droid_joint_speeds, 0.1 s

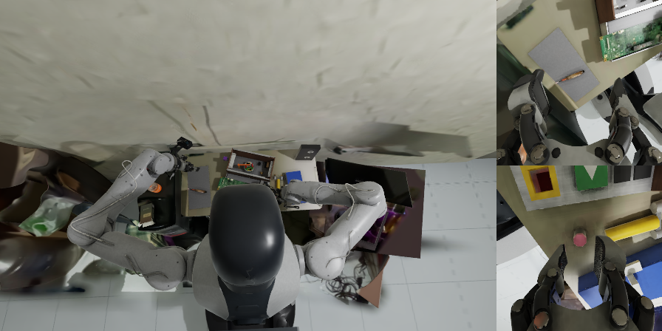R joints 6 -39 -44 -114 -22 4 36, 294 -172 3, 9 25 -96, 93 -36 0, 35. L joints -14 -21 17 -103 -12 -2 -55, 433 260 206, 21 -36 -91, -51 -83 21, 77. Camera 70 -22 1280, 31 0 -95, -5 -100 -2

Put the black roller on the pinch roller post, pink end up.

[-0.10, -0.07, 0.00, 0.11, -0.02, 0.01, -0.08, 0.70, 0.00, 0.00, 0.00, 0.00, 0.00, 0.00, 0.00, 0.36]
